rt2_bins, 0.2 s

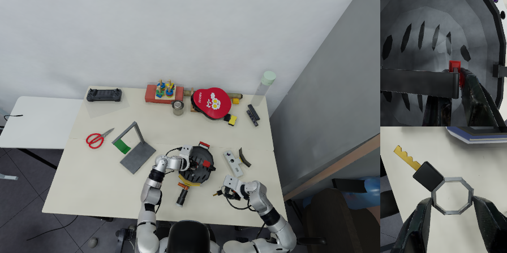R 253 -152 136, 11 52 -85, 95 -31 -7, 43. L 377 2 100, 30 -54 -78, -27 -84 47, 11. Camera 46 19 1061, 49 2 -87, 7 -100 2

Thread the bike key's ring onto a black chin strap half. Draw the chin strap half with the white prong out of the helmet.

0 140 137 144 145 122 132 156 128 129 132 112 133 132 254
